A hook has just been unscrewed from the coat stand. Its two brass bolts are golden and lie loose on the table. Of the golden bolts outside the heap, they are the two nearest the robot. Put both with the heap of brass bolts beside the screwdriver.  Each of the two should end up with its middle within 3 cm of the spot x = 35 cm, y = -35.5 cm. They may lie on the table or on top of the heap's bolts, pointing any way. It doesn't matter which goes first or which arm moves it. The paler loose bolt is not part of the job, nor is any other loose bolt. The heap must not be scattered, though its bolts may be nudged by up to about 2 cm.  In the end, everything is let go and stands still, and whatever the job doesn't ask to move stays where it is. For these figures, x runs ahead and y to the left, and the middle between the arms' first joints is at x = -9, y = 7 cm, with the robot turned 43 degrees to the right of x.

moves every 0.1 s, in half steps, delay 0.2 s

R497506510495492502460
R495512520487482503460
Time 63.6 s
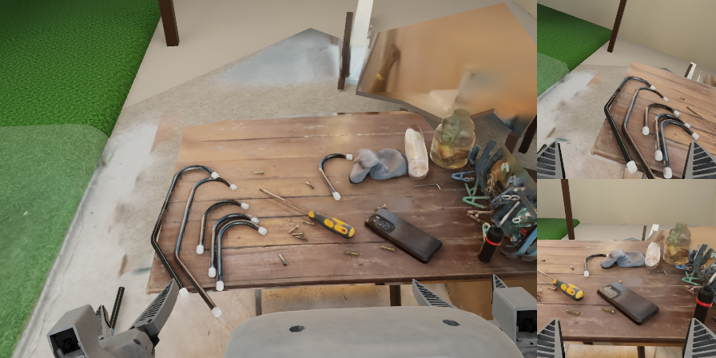C540 R573659362497538593600498504119e555615201 L443661360498538592594469515119e461615198

R484510537483474503460
R479512547481470502460
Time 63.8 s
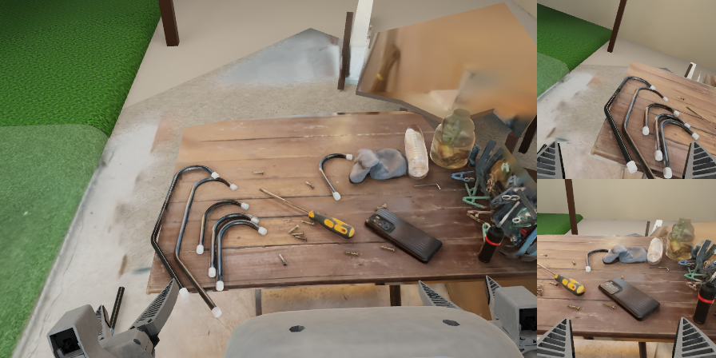C540 R573662363491543590599499510075e559622205 L443661360498538592594469515119e461615198

R474508556481468497460
R473510558481466493477
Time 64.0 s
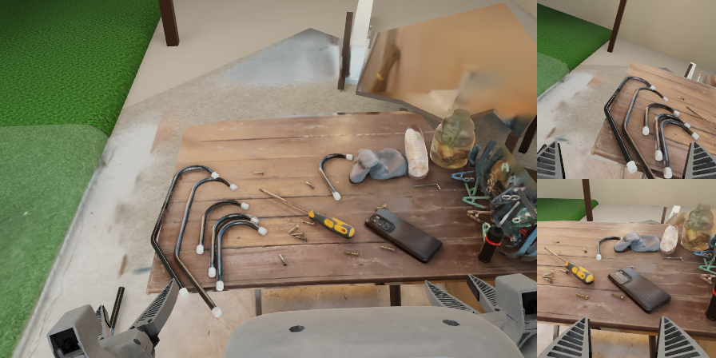C540 R572664366484549586598501518054e565631212 L443661360498538592594469515119e461615198

R477512560483468485493e635560673
R480512557483470480500
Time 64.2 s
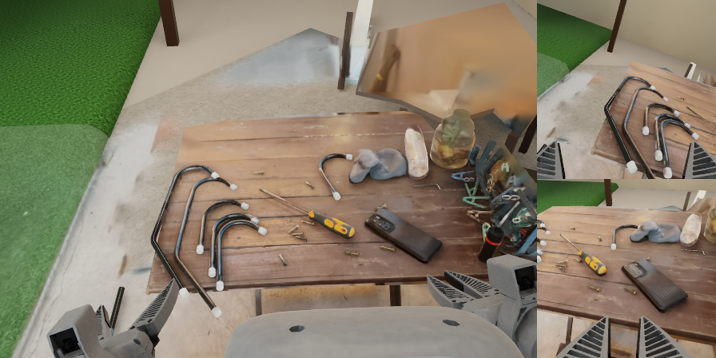C540 R570666370475556579596502529024e576643228 L443661360498538592594469515119e461615198

R482514554483472476500
R489516553483474471500
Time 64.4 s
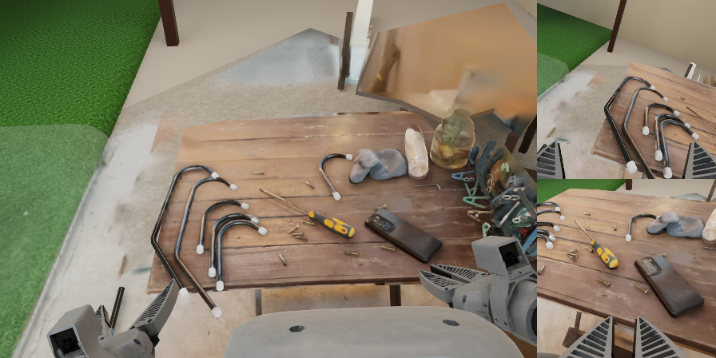C540 R566669376468564570591499542019e593648247 L443661360498538592594469515119e461615198

R492522552481474466500e661388665
R497522555479472461500e635372682
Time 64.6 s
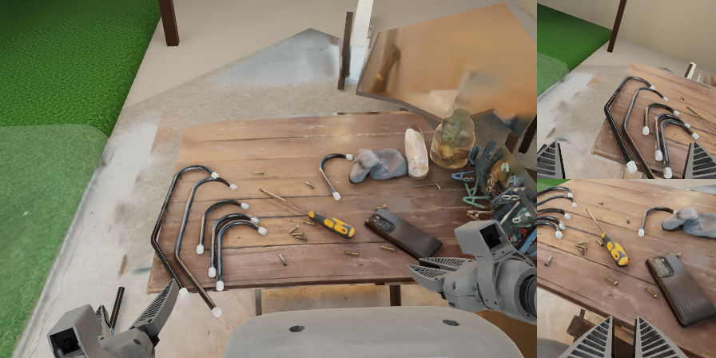C540 R562671380466568565587497549019e607644260 L443661360498538592594469515119e461615198

R507514562482474460500e598366685
R522494576488480461500e551380671
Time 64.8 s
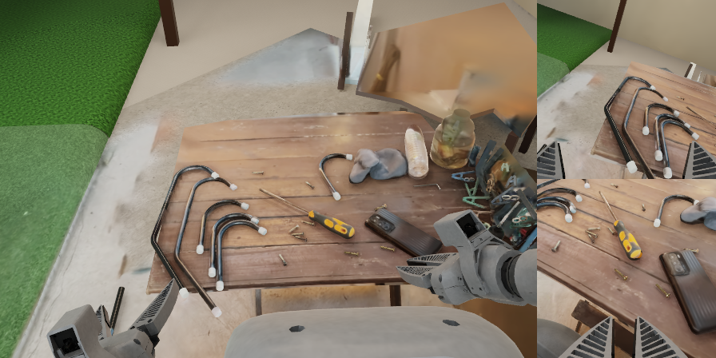C540 R557677381466578553580494560019e618634275 L443661360498538592594469515119e461615198

R511482577492480467500
R502480577491478469500e498392656
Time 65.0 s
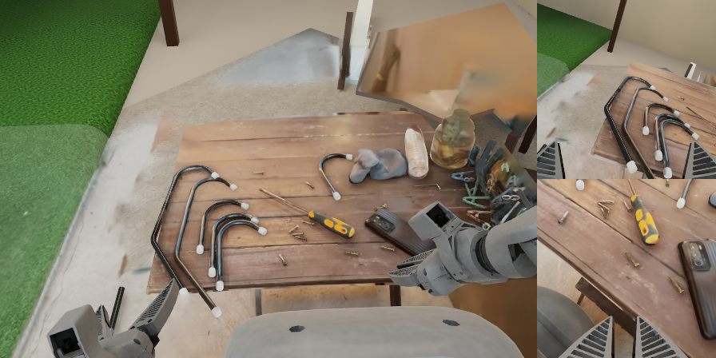C540 R557681385472585544574489567019e624624290 L443661360498538592594469515119e461615198

R498478580488474470500e484380657
R496480580485472468500e468366663
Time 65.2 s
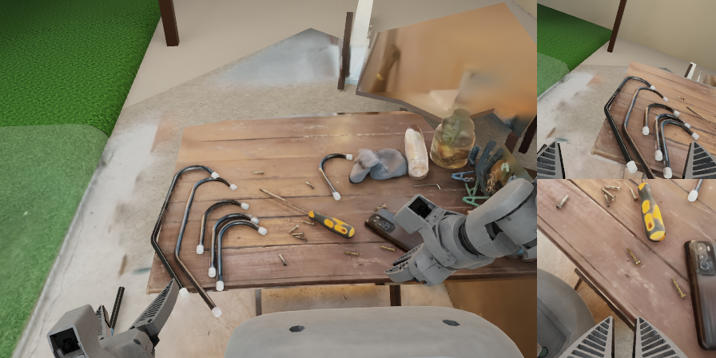C540 R556682387475589539569488571019e625619299 L443661360498538592594469515119e461615198

R498480589484468465500e449356665
R497480595481464462500e428358663
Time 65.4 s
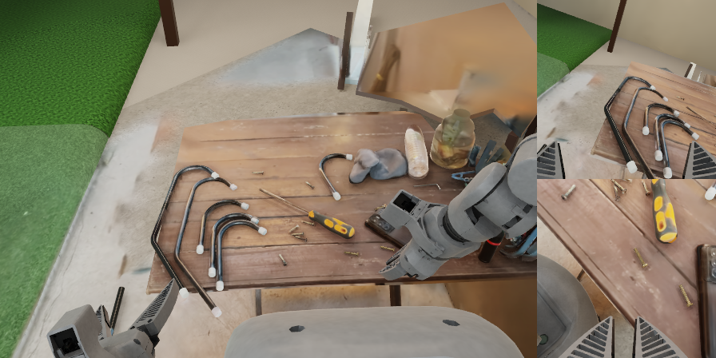C540 R553685389478593531562489578019e623611312 L443661360498538592594469515119e461615198

R497480599480460463500e412358655
R496476601479460465500e400360638
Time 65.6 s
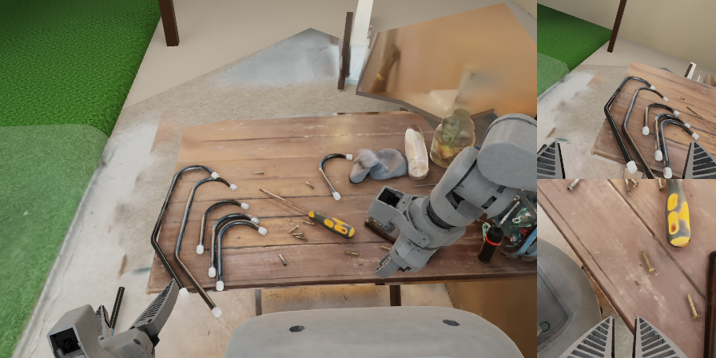C540 R552687391481595525556490582019e621606320 L443661360498538592594469515119e461615198

R502466586490472475500e425390592
R496466576493476483500e435414564
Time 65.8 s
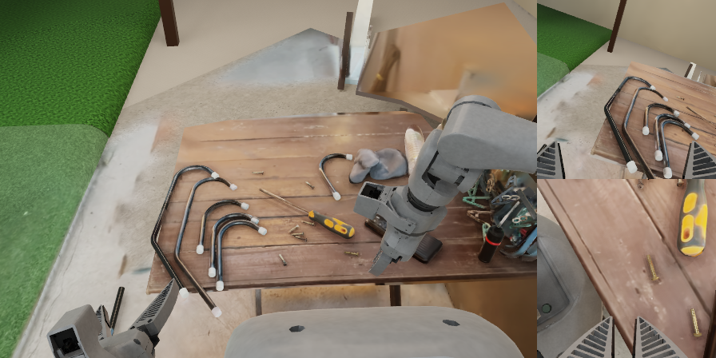C540 R550690396489599511543495590019e612595333 L443661360498538592594469515119e461615198

R481480555492480494500
R477494538492482498500
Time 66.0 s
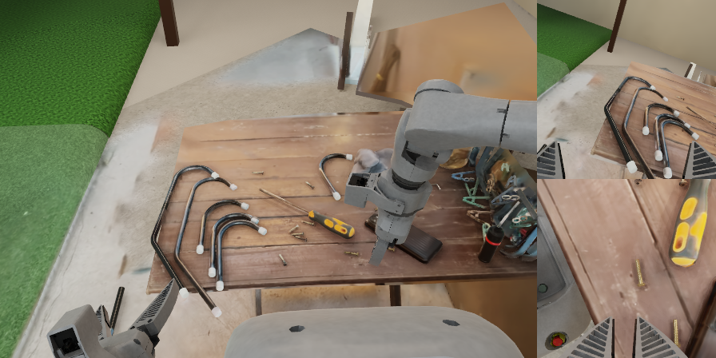C540 R551688403495600506535496593019e606587340 L443661360498538592594469515119e461615198

R487498522496490498500
R490500520498494499500
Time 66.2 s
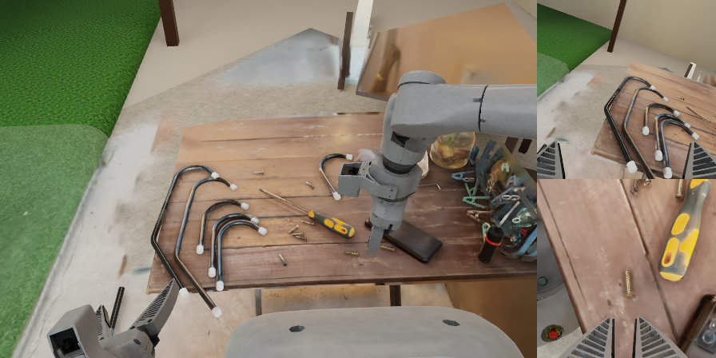C540 R550688405495600503531498595019e602584343 L443661360498538592594469515119e461615198

R495504515496494498500
R495504515496494498500e476490513
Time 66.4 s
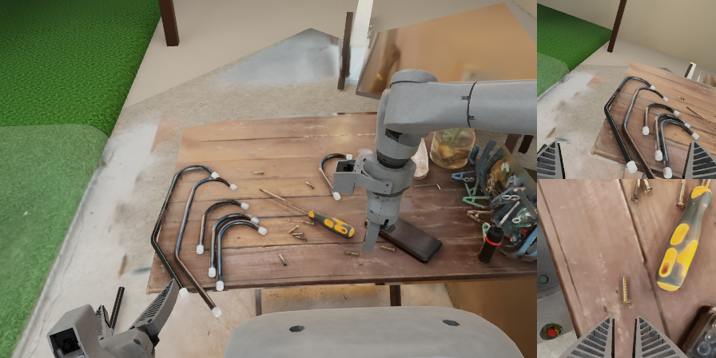C540 R548688407496600502528500596019e599583345 L443661360498538592594469515119e461615198

R494502513498494499500
R490500511
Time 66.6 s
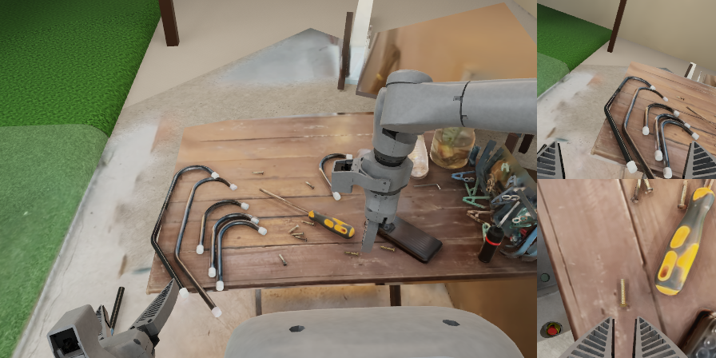C540 R548690408497600500525501597019e597583346 L443661360498538592594469515119e461615198

R494504508
R496508507
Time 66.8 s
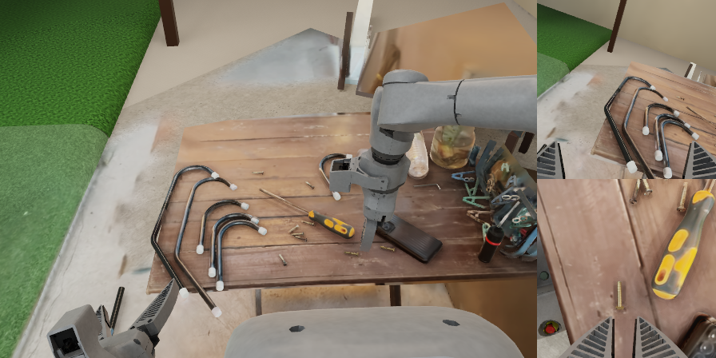C540 R547689410496600499524501597019e595582347 L443661360498538592594469515119e461615198

R497510505
R501506503
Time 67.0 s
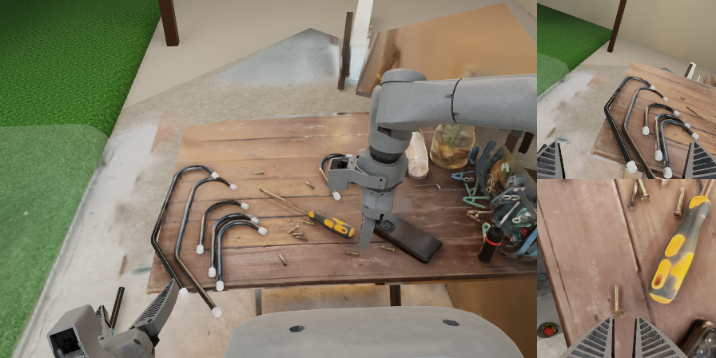C540 R546690410496600499524501597019e594582347 L443661360498538592594469515119e461615198

R502504501
R502504501
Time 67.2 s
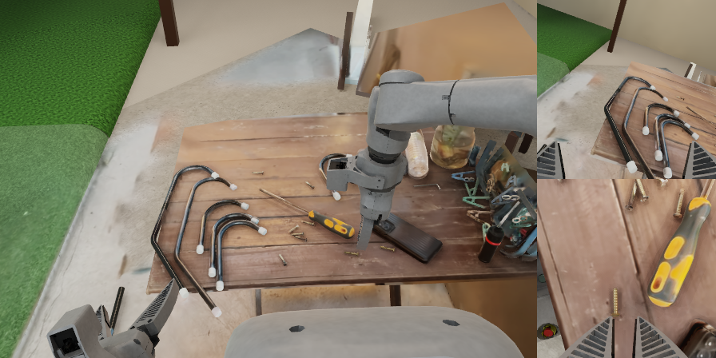C540 R546690411496600499524502597019e594583347 L443661360498538592594469515119e461615198

R504502502
R504502500
R504502500
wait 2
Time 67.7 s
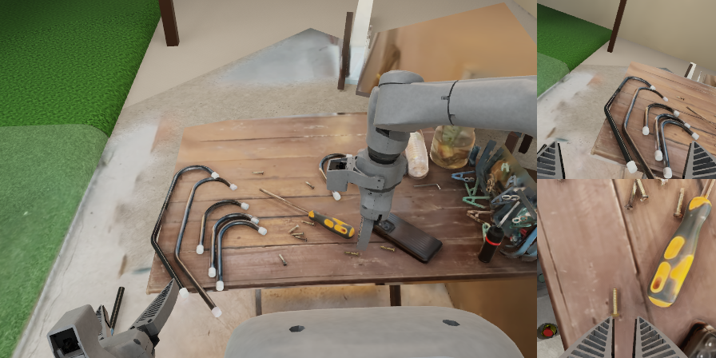C540 R546690411496600499524502597019e594583347 L443661360498538592594469515119e461615198

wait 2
R496502498
R492504498
R487504498
R488502501
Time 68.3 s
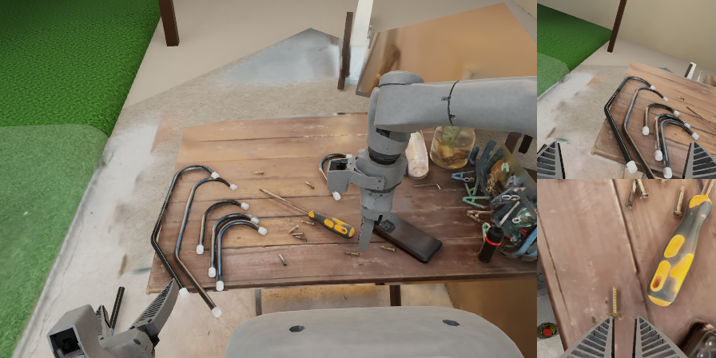C540 R546691410497600499524502597019e594583347 L443661360498538592594469515119e461615198

R490502502
R489502499
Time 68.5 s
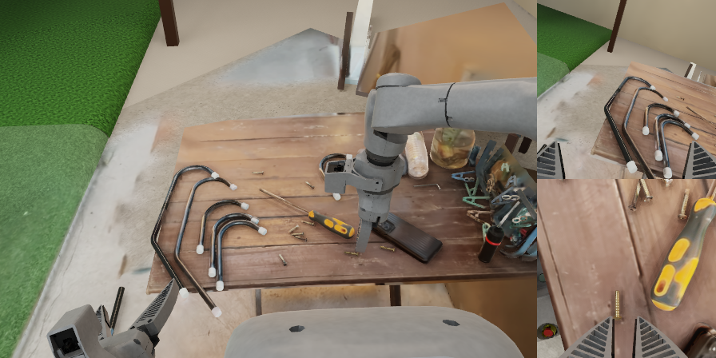C540 R545691410497600499523502597019e593583348 L443661360498538592594469515119e461615198

R487502498
R487502498
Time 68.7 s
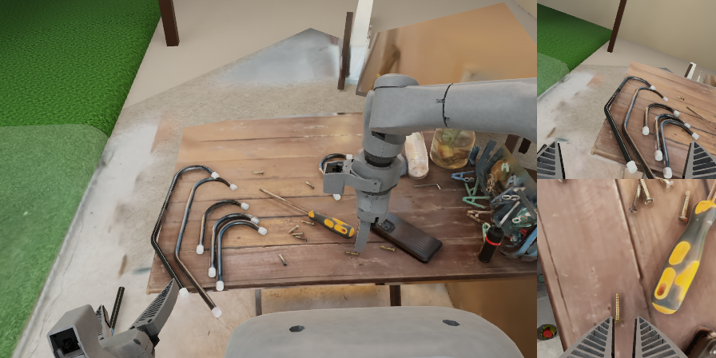C540 R545692410497600499523501597019e593584348 L443661360498538592594469515119e461615198

R487504498
R487504498
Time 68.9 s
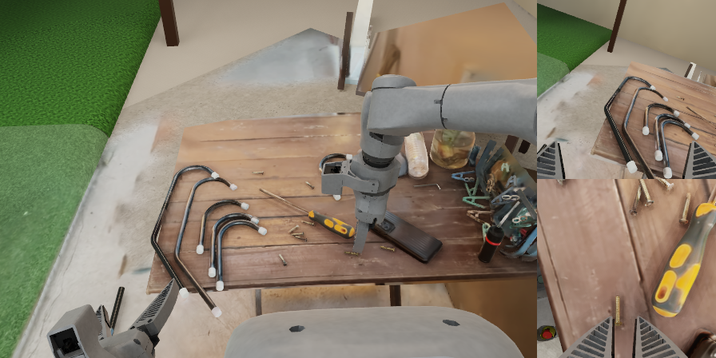C540 R544692410497600499523501597019e592584348 L443661360498538592594469515119e461615198

R487504496
R488502496497500501500
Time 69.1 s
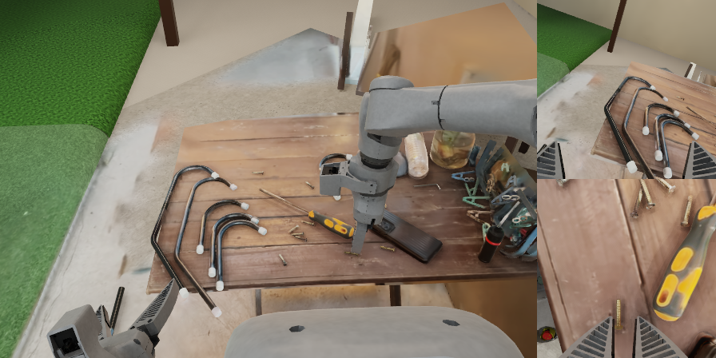C540 R543693410497600500523501597019e591585348 L443661360498538592594469515119e461615198

R490504497
R491506500
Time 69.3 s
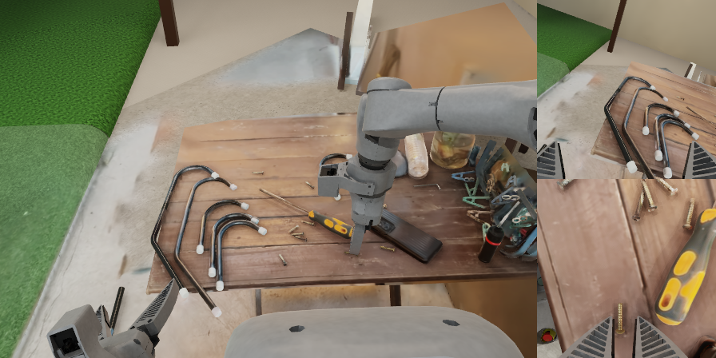C540 R542693410497600499523501597019e591585348 L443661360498538592594469515119e461615198

R492508498
R492506498
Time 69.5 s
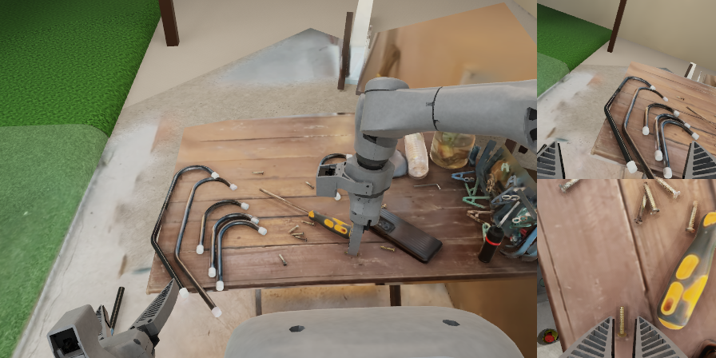C540 R541694410497600498523502597019e590585349 L443661360498538592594469515119e461615198

R493506501
R495506502
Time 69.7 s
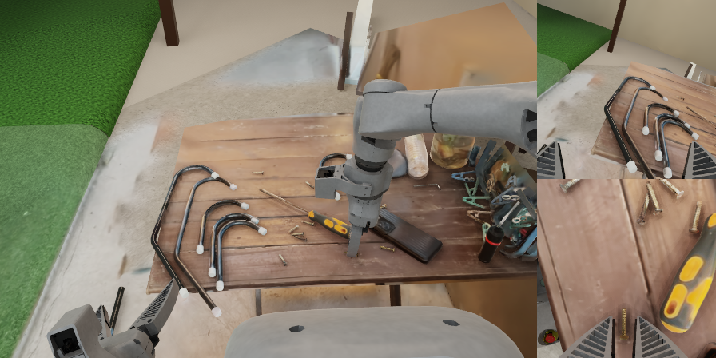C540 R541695409497600498523503597019e589586349 L443661360498538592594469515119e461615198

R496506503
R496504503
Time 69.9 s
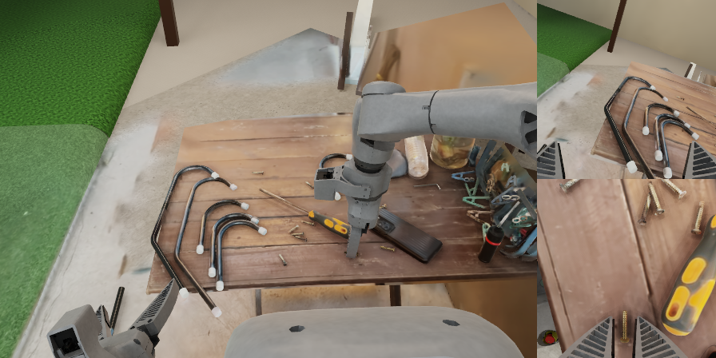C540 R541695409497600498523503597019e589586349 L443661360498538592594469515119e461615198

R496502504
R496502504
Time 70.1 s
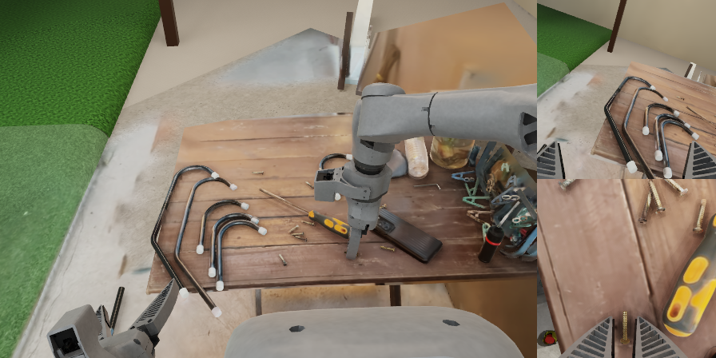C540 R541696409497600498523503597019e589587349 L443661360498538592594469515119e461615198

R500500500
hold
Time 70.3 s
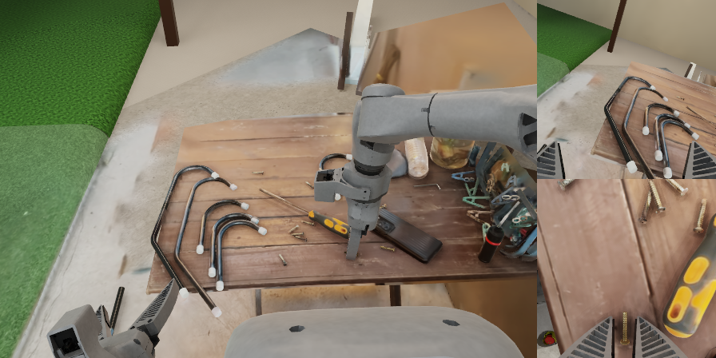C540 R541696409497600498523503597019e589587349 L443661360498538592594469515119e461615198

R500498500
R498496499
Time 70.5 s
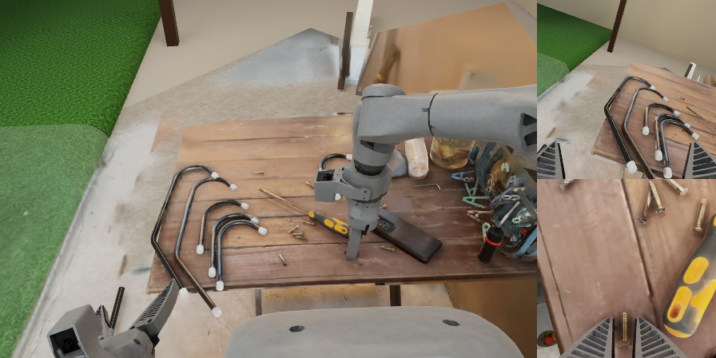C540 R541696409497600498523502597019e589587349 L443661360498538592594469515119e461615198

R497494501
R497494501
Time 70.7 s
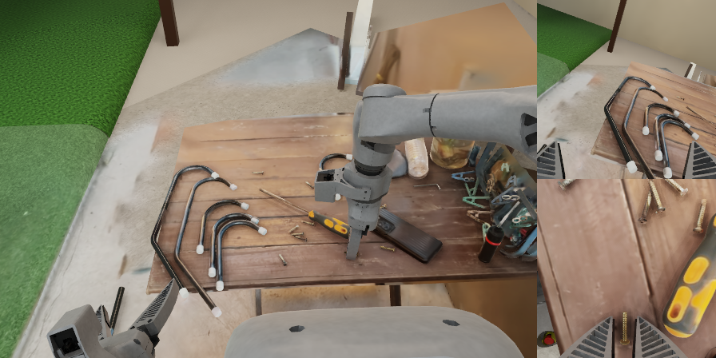C540 R541696409497600498523502597019e589587349 L443661360498538592594469515119e461615198

R497494501
R497492501498500499495
R497492501498500499495
R500496504500500500495
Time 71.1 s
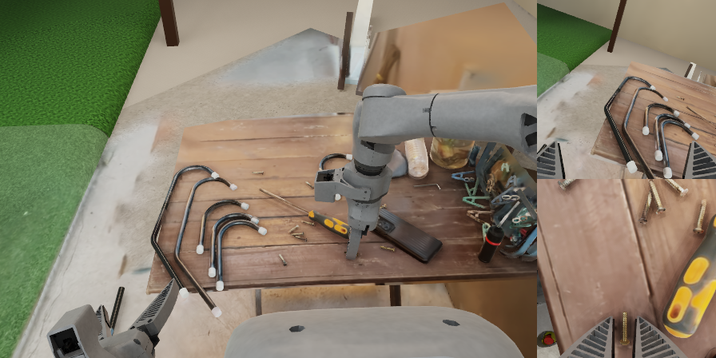C540 R541696409497600498523503597018e589587349 L443661360498538592594469515119e461615198

R502498501500500500495
R502498501500500500495
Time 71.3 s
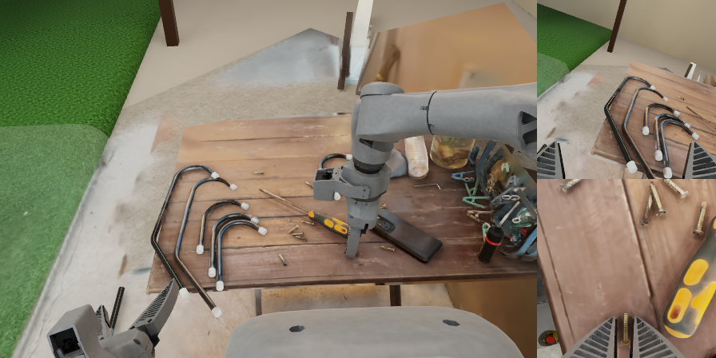C540 R540695409497600498523503597013e589586349 L443661360498538592594469515119e461615198

R500498500500500500495
R498500499500500500495
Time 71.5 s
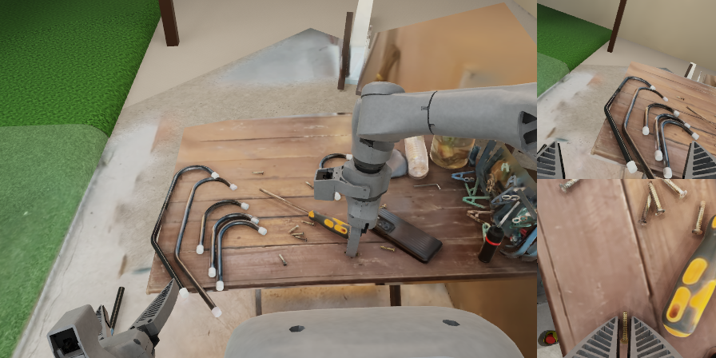C540 R541695409497600498523503597006e589586349 L443661360498538592594469515119e461615198

hold
hold
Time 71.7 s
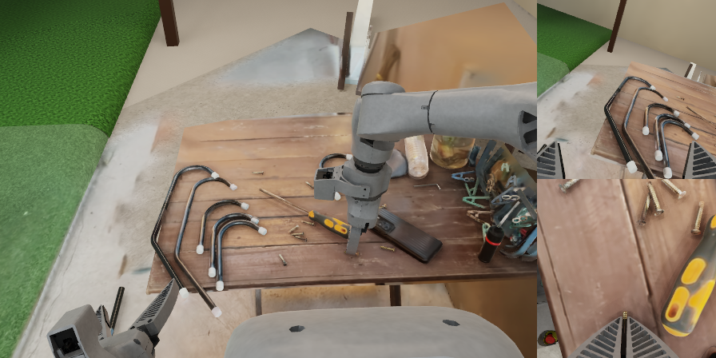C540 R541695409497600498523503597000e589586349 L443661360498538592594469515119e461615198

hold
R500500500500500500520
R500500500500500500520
R500500500500500500514
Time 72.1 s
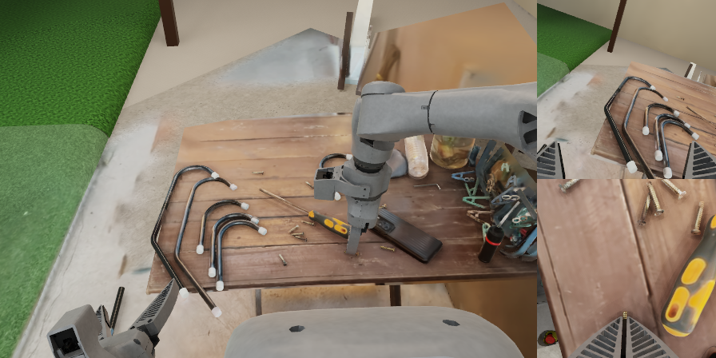C540 R541695409497600498523503597006e589586349 L443661360498538592594469515119e461615198

hold
hold
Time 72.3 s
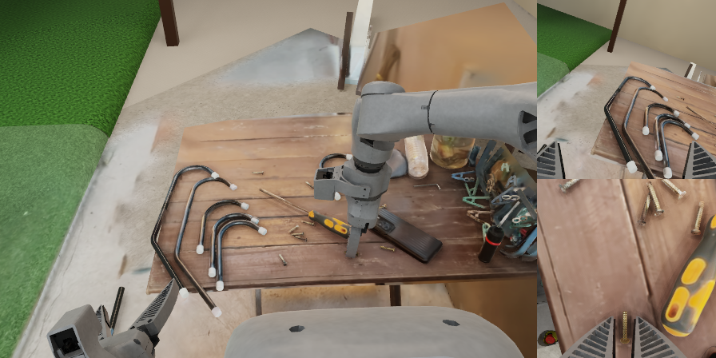C540 R541695409497600498523503597018e589586349 L443661360498538592594469515119e461615198

hold
hold
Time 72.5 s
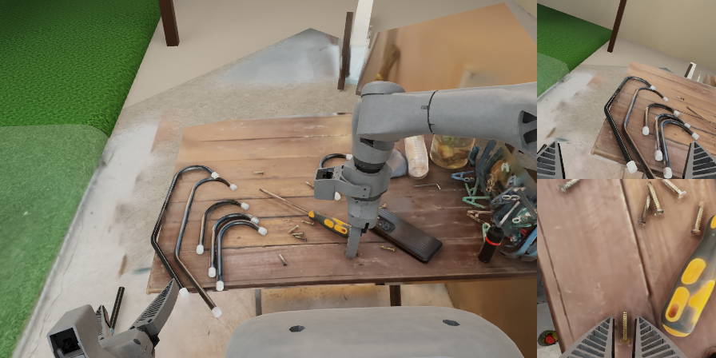C540 R540695409497600498523503597019e589586349 L443661360498538592594469515119e461615198

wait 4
R500502500
R500504500
R500506500
R500508500
R501510498
R500508500
R500508500
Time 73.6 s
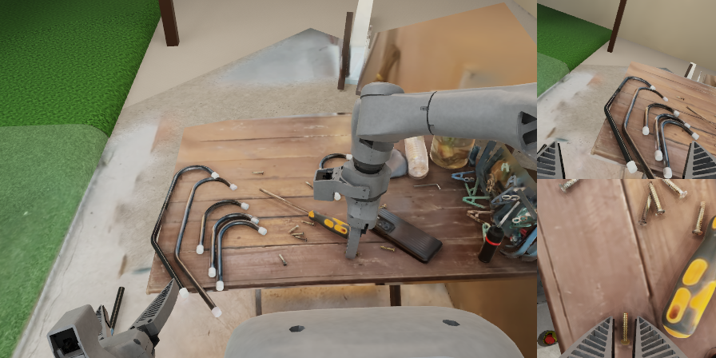C540 R541696409497600498523503597019e589587349 L443661360498538592594469515119e461615198

R500508500
R500500500
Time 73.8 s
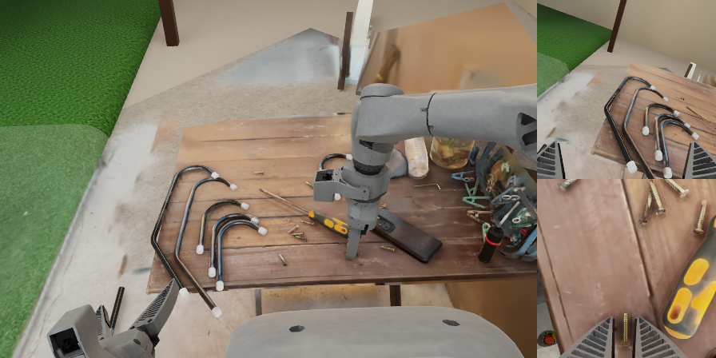C540 R541696409497600498523503597019e589587349 L443661360498538592594469515119e461615198

hold
R500498500
R501498498
R500498500
hold
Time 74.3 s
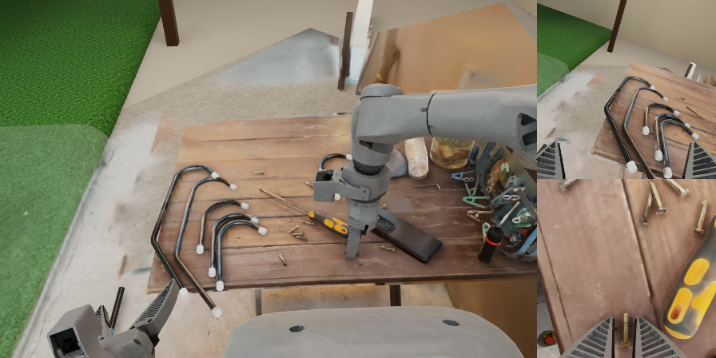C540 R541696409497600498523503597019e589587349 L443661360498538592594469515119e461615198

hold
R499498502500500500495
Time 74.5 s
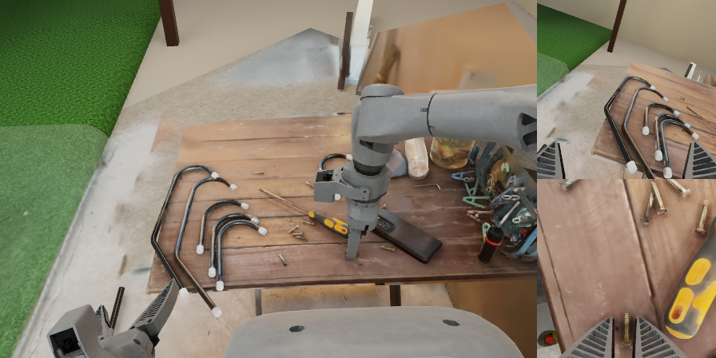C540 R541696409497600498522503597019e589587349 L443661360498538592594469515119e461615198

R500496500500500500495
R500498500500500500495
R501500498500500500495
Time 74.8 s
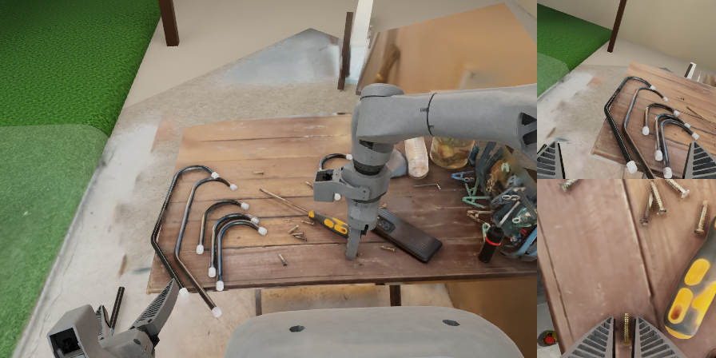C540 R540696409497600498522503597016e589587349 L443661360498538592594469515119e461615198

R501500498500500500495
R501500498500500500495
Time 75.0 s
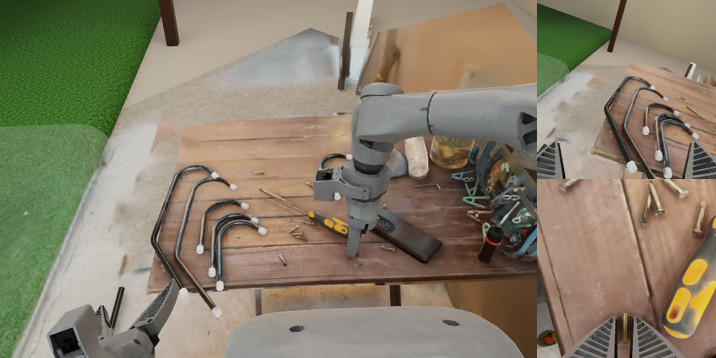C540 R541696409497600498523503597009e589586349 L443661360498538592594469515119e461615198

R498500499500500500495
hold
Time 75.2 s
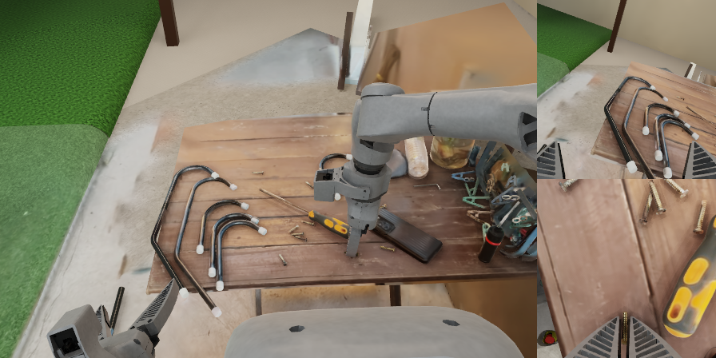C540 R541696409497600498523503597005e589586349 L443661360498538592594469515119e461615198

hold
hold
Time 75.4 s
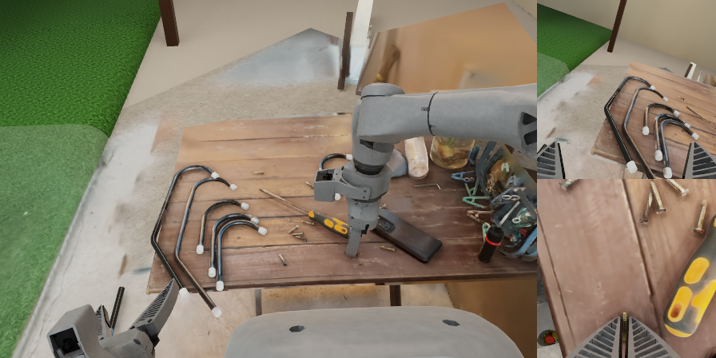C540 R541696409497600498523503597004e589586349 L443661360498538592594469515119e461615198

R495490502502500501507
R491482504
R477472515505504503500
R461464521509504504500
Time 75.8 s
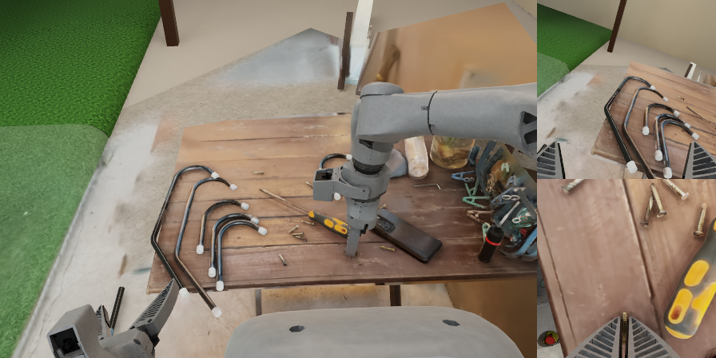C540 R540695409497600498523502597004e589586349 L443661360498538592594469515119e461615198

R447474525511504505500
R439484528511504505500
